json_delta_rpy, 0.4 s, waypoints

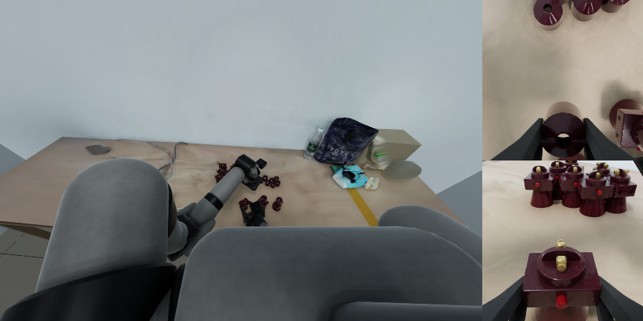R 391 36 36, 84 52 -18, 52 -85 -1, 47. L 474 -4 96, 26 -25 -93, -66 -75 1, 28. Base. Camera 62 60 702, 69 0 -72, 0 -100 0

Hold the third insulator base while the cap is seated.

{"right": {"position": {"x": -0.7, "y": -0.1, "z": -1.1}, "rotation": {"roll": 0.2, "pitch": 0.4, "yaw": -0.4}, "grip": 0.45}, "left": {"position": {"x": -38.0, "y": 32.1, "z": 15.2}, "rotation": {"roll": 1.2, "pitch": 0.6, "yaw": -9.8}, "grip": 0.24}}
